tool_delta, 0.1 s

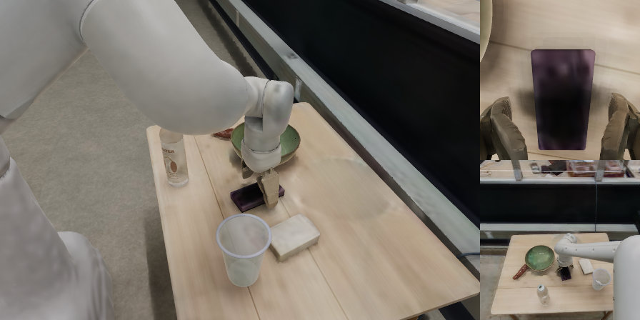R 50 602 628, 0 100 1, 49 0 -87, 106. Camera 621, 0 62 78, 100 0 0

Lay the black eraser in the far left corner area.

R498501509500500500499
